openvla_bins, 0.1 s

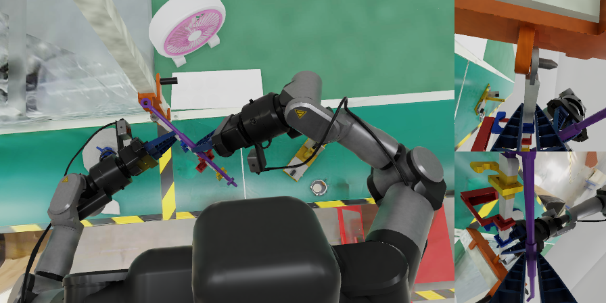R -70 -11 891, -78 32 54, -32 54 -78, 14. L -132 -41 976, 83 -56 8, -13 -32 -94, 14. Camera 1147, 0 -17 -99

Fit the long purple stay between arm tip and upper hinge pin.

128 128 128 127 128 128 0 128 128 128 128 128 128 0
